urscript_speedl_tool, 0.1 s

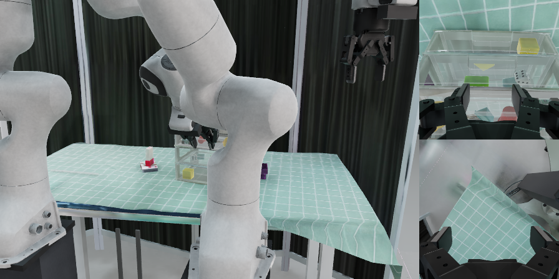R 363 95 882, 1 100 -1, -89 0 -45, 85. L -21 325 1132, 20 82 54, -94 0 35, 47. Camera 468, 0 26 96, 100 0 0

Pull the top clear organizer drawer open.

speedl(in_tool([0.000, 0.000, 0.000, 0.00, 0.00, 0.00]), a=5) # right
rq_move(0) # right
speedl(in_tool([0.000, 0.000, 0.000, 0.00, -0.03, 0.04]), a=5) # left
rq_move(85) # left
